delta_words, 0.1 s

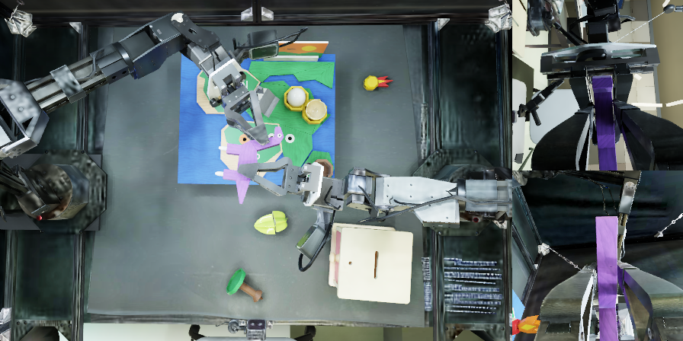R -28 540 30, -99 -3 13, 3 -100 6, 16. L -2 543 78, 62 -1 -78, 3 -100 3, 15. Camera 861, -2 100 5, 100 2 0

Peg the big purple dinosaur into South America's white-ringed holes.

R right 0 tipaway 0 close 16 L tipaway 0 close 15
